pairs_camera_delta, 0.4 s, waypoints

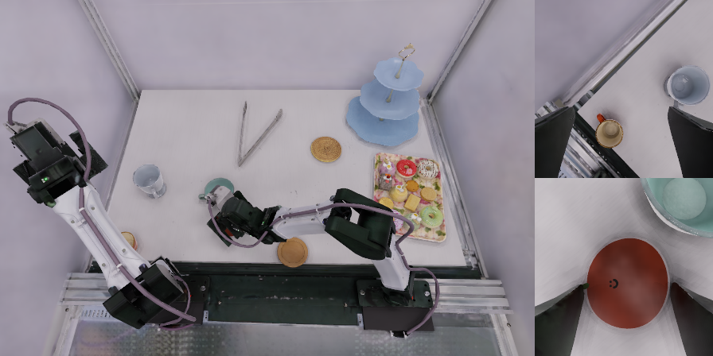R -115 139 990, -58 -6 81, 61 -70 39, 78. L -458 -8 758, -54 -15 83, 70 -62 35, 86. Camera 941, -2 -50 -86

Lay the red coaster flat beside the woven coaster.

R: position x=+61 y=-36 z=-47 rotation rx=-2.1 ry=+2.5 rz=-0.9 grip=-33 | L: position x=+0 y=+0 z=+0 rotation rx=+0.2 ry=+0.0 rz=+0.2 grip=+1
